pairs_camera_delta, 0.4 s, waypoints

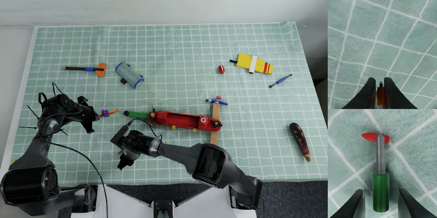R -139 200 900, -19 43 88, 56 -69 45, 28. L -273 34 878, 24 20 95, -36 -89 27, 6. Camera 928, 0 -36 -93

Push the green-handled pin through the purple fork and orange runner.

R: position x=-1 y=+0 z=+1 rotation rx=+0.0 ry=+0.1 rz=+0.6 grip=-28 | L: position x=+0 y=+0 z=+0 rotation rx=-0.1 ry=+0.0 rz=-0.1 grip=-6
